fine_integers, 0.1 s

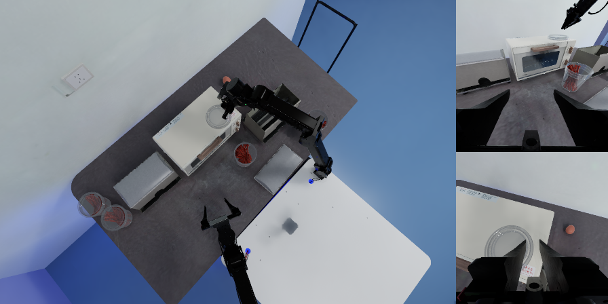R 526 -154 253, 60 17 -78, 28 -96 0, 25. L 250 179 172, 85 -41 -33, -43 -90 -1, 87. Camera 154 203 1314, 18 -19 -96, -72 -69 0
52592,-15435,25332,-28490,-4110,-10094,2513,25013,17887,17174,23109,-5275,16514,8686

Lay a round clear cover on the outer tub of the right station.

52581,-15403,25318,-28468,-4116,-10095,2587,25013,17902,17181,23114,-5262,16522,8737
